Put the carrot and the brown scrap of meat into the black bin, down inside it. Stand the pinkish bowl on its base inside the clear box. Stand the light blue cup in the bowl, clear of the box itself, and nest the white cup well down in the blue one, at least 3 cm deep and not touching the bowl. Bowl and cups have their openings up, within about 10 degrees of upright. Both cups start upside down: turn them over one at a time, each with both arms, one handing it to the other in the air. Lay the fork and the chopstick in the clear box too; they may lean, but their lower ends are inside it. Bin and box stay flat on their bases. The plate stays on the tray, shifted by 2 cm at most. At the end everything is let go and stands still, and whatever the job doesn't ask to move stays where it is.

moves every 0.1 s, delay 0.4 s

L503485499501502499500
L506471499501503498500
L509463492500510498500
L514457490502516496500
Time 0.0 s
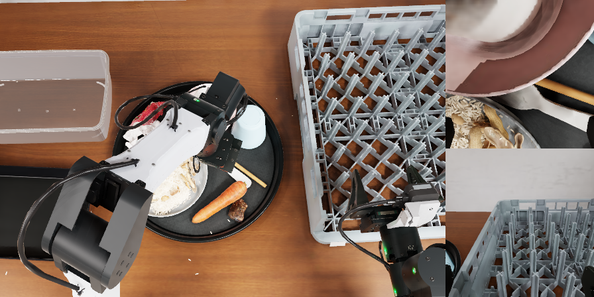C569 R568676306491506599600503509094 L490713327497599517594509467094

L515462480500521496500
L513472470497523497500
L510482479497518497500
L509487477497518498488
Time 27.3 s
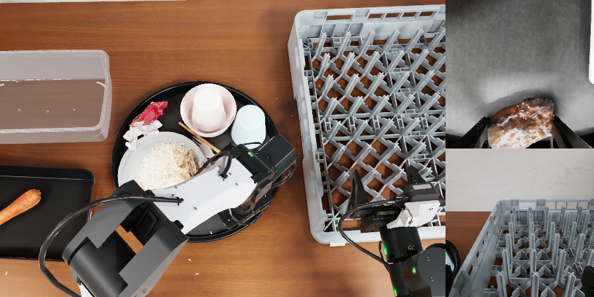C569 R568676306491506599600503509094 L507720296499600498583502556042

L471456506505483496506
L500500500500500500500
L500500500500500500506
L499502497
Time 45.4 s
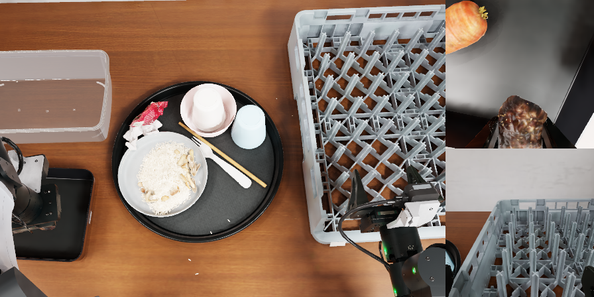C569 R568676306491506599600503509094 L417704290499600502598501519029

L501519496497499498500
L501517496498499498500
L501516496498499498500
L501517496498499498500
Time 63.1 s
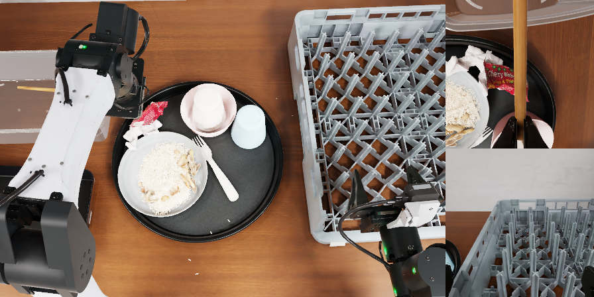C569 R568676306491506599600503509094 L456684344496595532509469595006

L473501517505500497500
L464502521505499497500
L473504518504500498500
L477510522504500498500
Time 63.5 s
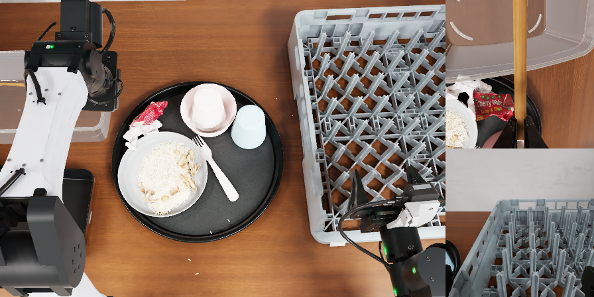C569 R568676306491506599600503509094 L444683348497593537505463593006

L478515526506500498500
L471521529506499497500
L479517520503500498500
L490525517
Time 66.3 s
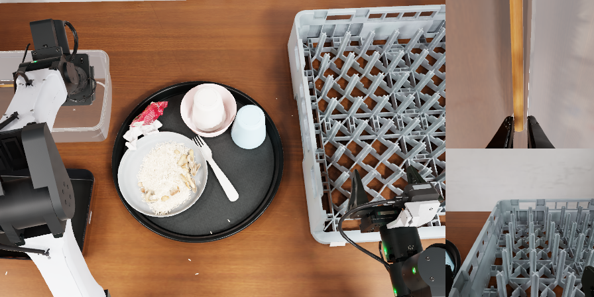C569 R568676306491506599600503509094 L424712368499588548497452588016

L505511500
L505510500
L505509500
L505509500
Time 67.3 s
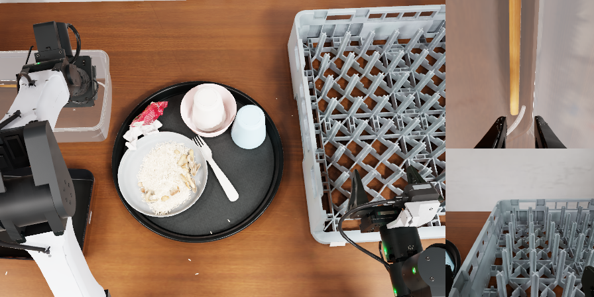C569 R568676306491506599600503509094 L425714368499588547497453588021

L499480504502500500500
L498460507504500501500
L495437502505500501500
L492413501509501502500
L491420504511500502500
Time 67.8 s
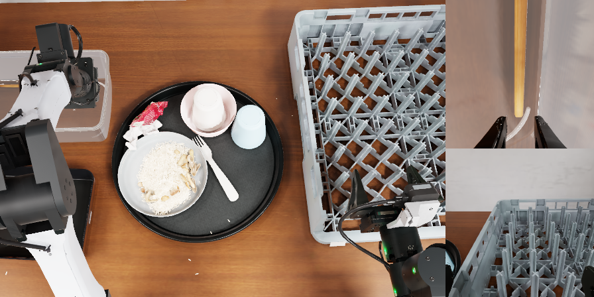C569 R568676306491506599600503509094 L426716368499589546498454589021

L498416502512500503500
L505420492508500502500
L516437482503505503500
L522449483503510504500
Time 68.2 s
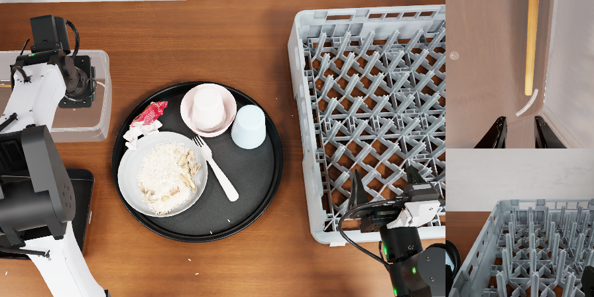C569 R568676306491506599600503509094 L426707364500591541498459591021

L525464485501512504500
L528476483500514504506
L530482481499515505506
L533484477499515505500
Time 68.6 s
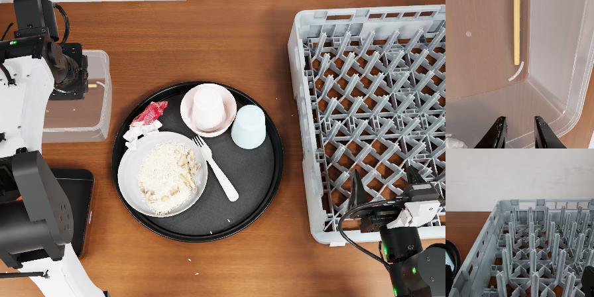C569 R568676306491506599600503509094 L429692358501591541500459591021

L534485476498515505500
L533487475498515505500
L532487476498515505500
L531488476498515506507
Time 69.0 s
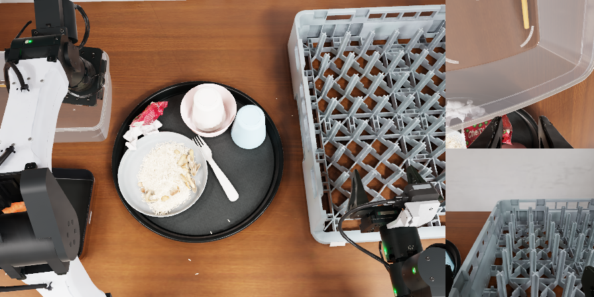C569 R568676306491506599600503509094 L440689353505593536514464592026

L531488476498515506507
L530488476498514506500
L530489476498514506500
L530490476498514506500
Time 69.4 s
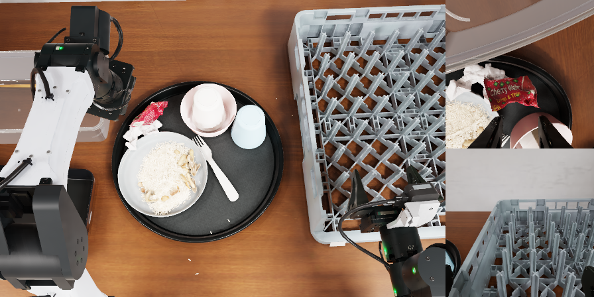C569 R568676306491506599600503509094 L453689344508596528531471591028

L529491476498514506500
L529492477499515505500
L529493477499515505500
L529494477498514505500
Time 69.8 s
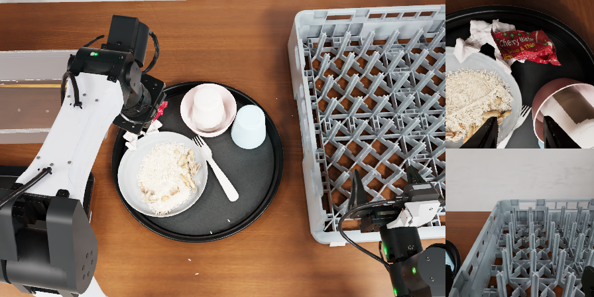C569 R568676306491506599600503509094 L465690336508598520547478586033

L529496477498514505500
L529499479498514505500
L528502479497514505500
L527508479496515505500
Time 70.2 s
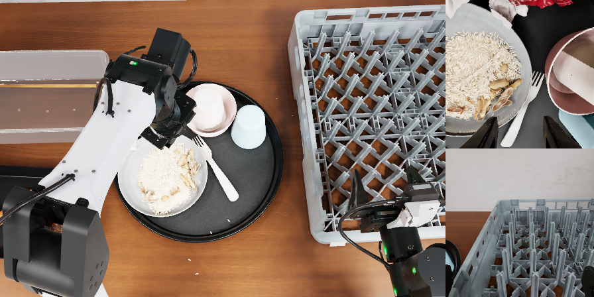C569 R568676306491506599600503509094 L478692328508599513562485577033

L527513480495515505500
L525513482495514506500
L519517485496511505500
L514518492499508503500
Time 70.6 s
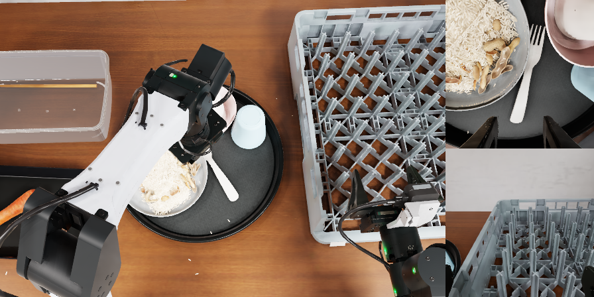C569 R568676306491506599600503509094 L488692321506599508572490568033

L509517495500505503500
L506516495499504503500
L502511497500503503500
L499509500
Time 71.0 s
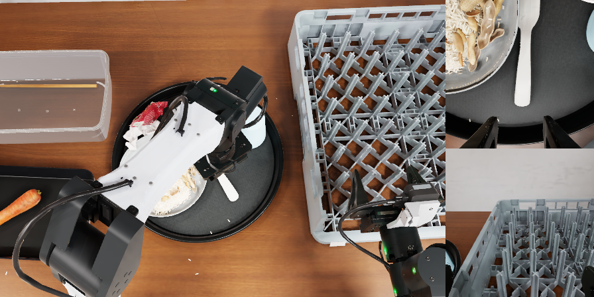C569 R568676306491506599600503509094 L499699313502600500583498555033

L498508501
L498509501
L497509500
L497509501
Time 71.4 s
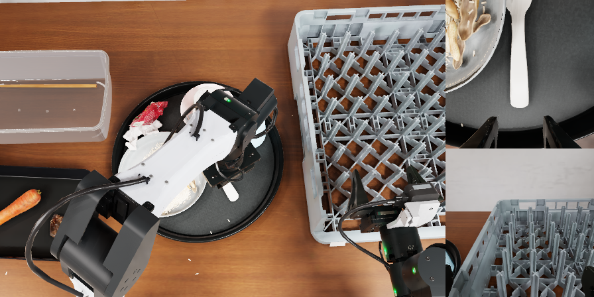C569 R568676306491506599600503509094 L502704311501600498585500552033

L497508501
L498508501
L497505501
L497502501
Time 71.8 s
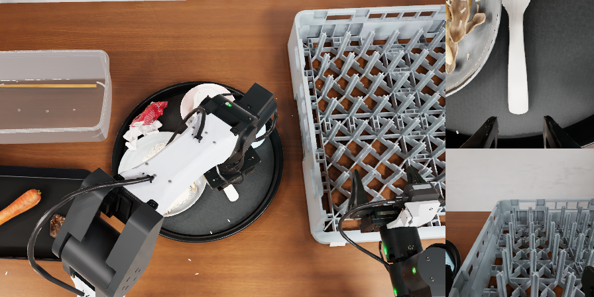C569 R568676306491506599600503509094 L502707311501600499586500552033

L497500502
L497499502
L497499502
L497499503
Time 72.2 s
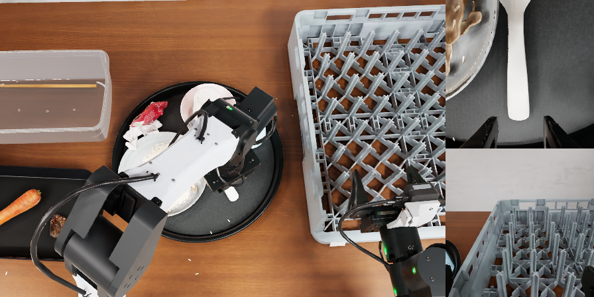C569 R568676306491506599600503509094 L502710311501600498586500552033

L497499503
L497499502
L497499502
L497499502
L497499502
L497499502
L498499502
L498499502
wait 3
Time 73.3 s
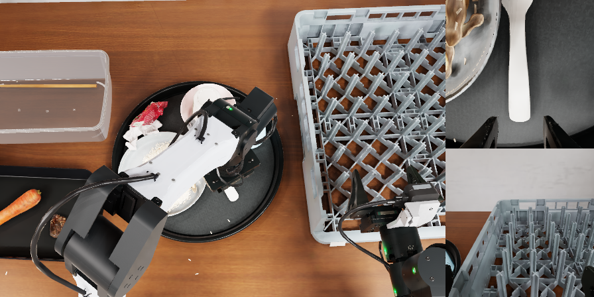C569 R568676306491506599600503509094 L502710311500600499586500552033

L498501502
L497504503
L496506505
L495507505
L494508505498500500500
L493506504
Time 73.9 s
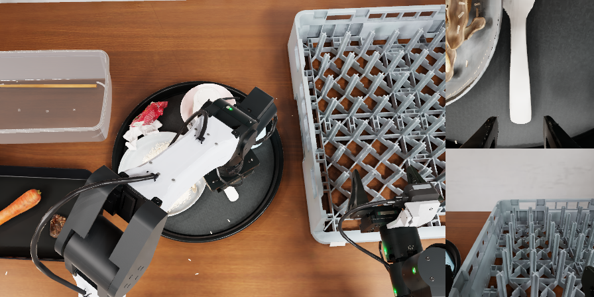C569 R568676306491506599600503509094 L501710311500600500586500551033

L493507506
L495507506
L495508506
L494507504
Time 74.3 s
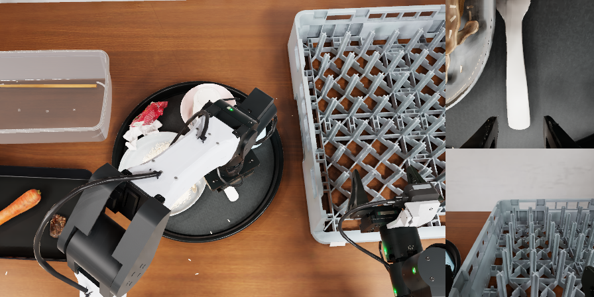C569 R568676306491506599600503509094 L501712312499600499587501550033

L494507503
L495508503
L495510503
L495509503
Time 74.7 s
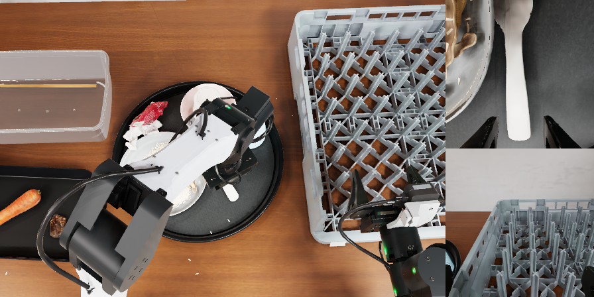C569 R568676306491506599600503509094 L501714313499600499587501550033

L495509502
L496509502
L496510502
L496508501
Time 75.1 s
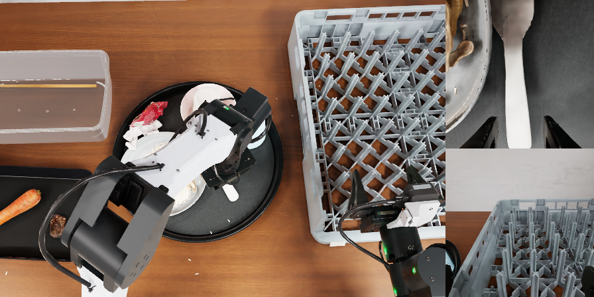C569 R568676306491506599600503509094 L500716314499600499587501550033

L496507501
L496506502
L496506502
L496507501
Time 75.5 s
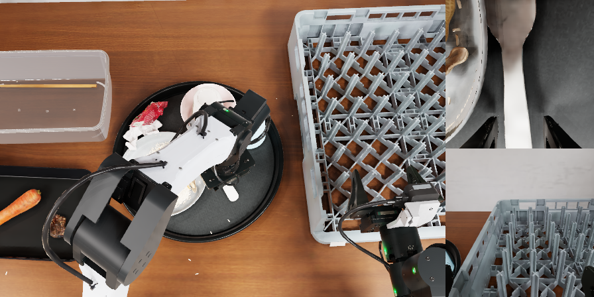C569 R568676306491506599600503509094 L500718314499600499587501549033

L496507501
L496507501
L500500500500500500500
hold
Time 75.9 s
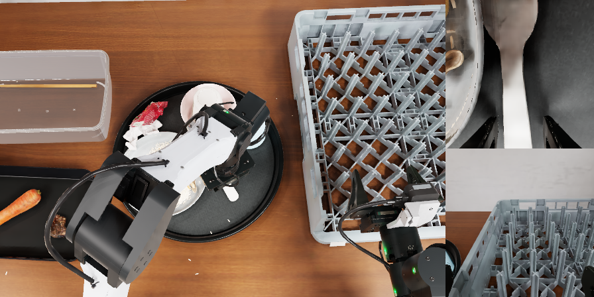C569 R568676306491506599600503509094 L500720314500600499587501549033

L500499500
L498498501
L498497501
L498496501
L498495501
L499495502
L499494502
L499494502
L499494502501499499495
L499494503501499499495
L499494502501499499490
L499494502501499499490
L499494502501499499490
L499494502501499499490
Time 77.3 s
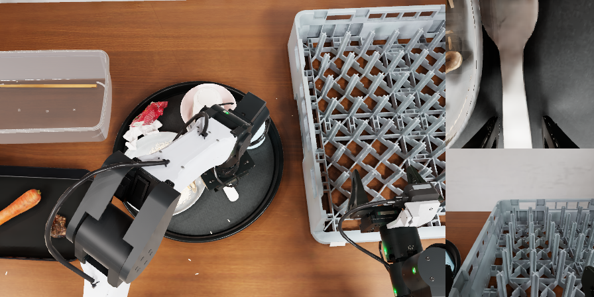C569 R568676306491506599600503509094 L500720314500600499587501549030

L499494502501499499491
L499494502501500499491
L500494501501500499495
L501494501501500499495
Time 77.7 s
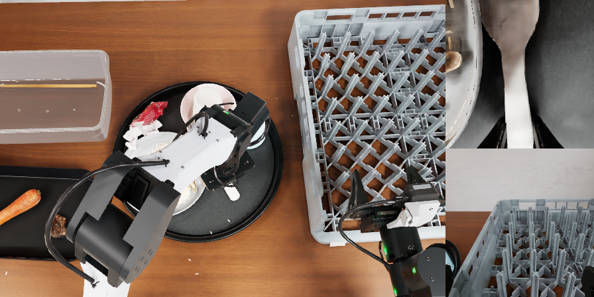C569 R568676306491506599600503509094 L500720314500600499587501549018

L501494501501500499495
L501494501501500499505
L507489496
L514484490502499498500
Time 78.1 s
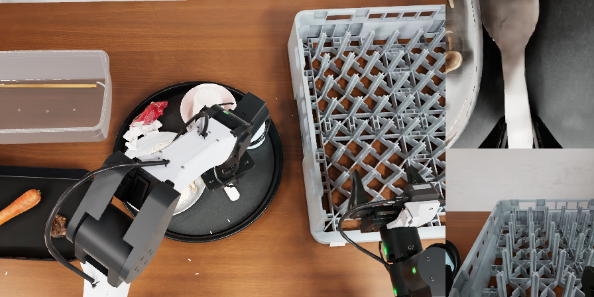C569 R568676306491506599600503509094 L500720314500600499587501549017

L519483490503498498500
L521485488503498498500
L522481490503497497500
L523476492504497497500
L523467489504497496500
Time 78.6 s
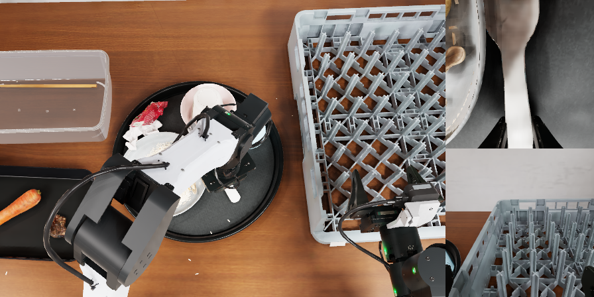C569 R568676306491506599600503509094 L500719313499600499587501549018

L524461488504497496500
L521454489504497496500
L518452492504497495500
L515459497504497495500
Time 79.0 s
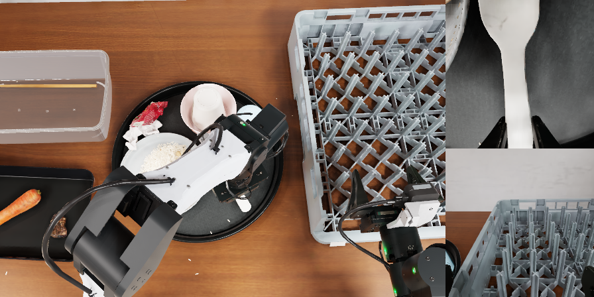C569 R568676306491506599600503509094 L506714306499600499587501548018

L503462506504497496500
L492463512503497497500
L484461516503497497500
L476469523504497496500
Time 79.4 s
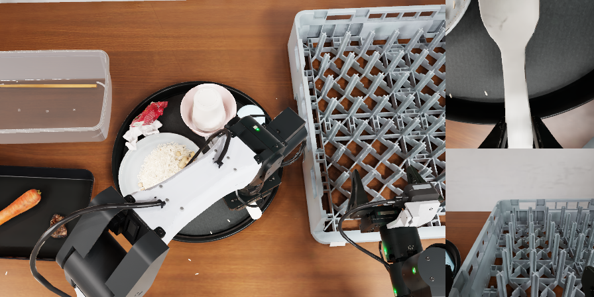C569 R568676306491506599600503509094 L510702301500600500587500549018

L470480526503497497500
L466489525502498498500
L475494519
L475493519501500499500
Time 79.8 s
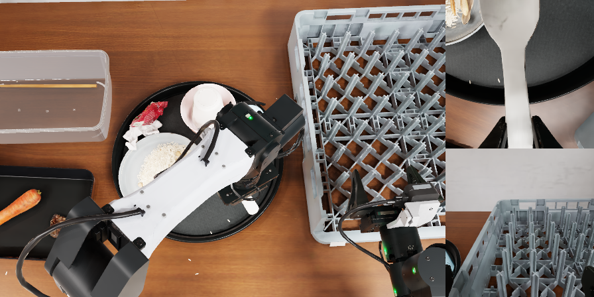C569 R568676306491506599600503509094 L506692302500600500586500551018

L472493519500499499500
L465493523
L476493521
L477493521502500498500
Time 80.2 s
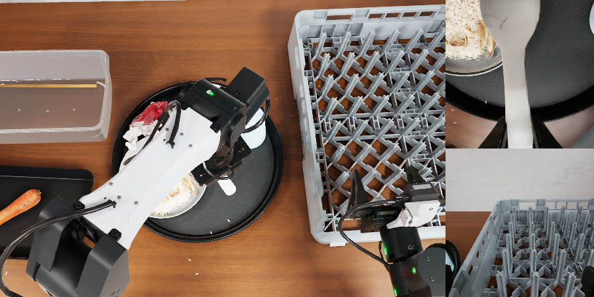C569 R568676306491506599600503509094 L496690309500600501583499555018

L474493521501499499500
L466494524
L475496521500499499500
L474499520500500499500
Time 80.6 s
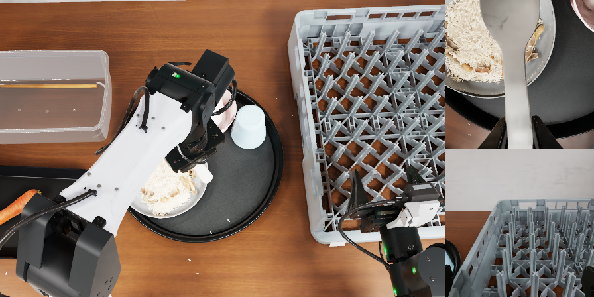C569 R568676306491506599600503509094 L485689314499600500582501558018

L471500520500499499500
L463499522501498499500
L473499518
R495500503498499499500 L473500517501500500500
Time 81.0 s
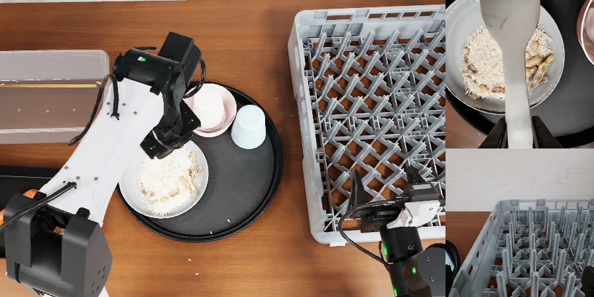C569 R568676306491506599600503509094 L475687320500600500580500560017

R489501505496498498500 L470500517501500500500
R485500507494497497500 L461500519502498500500
R492494505497499498500 L469501516
R490488508498500497500 L469501515502499501500
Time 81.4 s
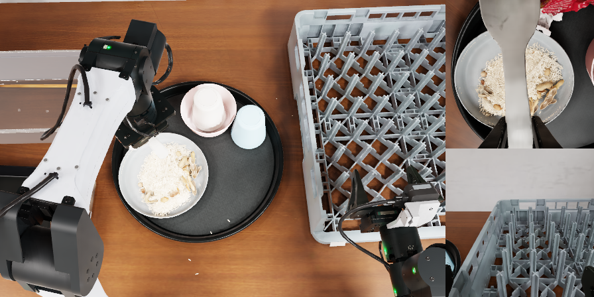C569 R568676306491506599600503509094 L464686324500600501578499563017

R483488511496498496500 L466501517
R477490514493496494500 L458501518502498501500
R486491511495499495500 L467502516
R486489511496499495500 L468502515502499501500
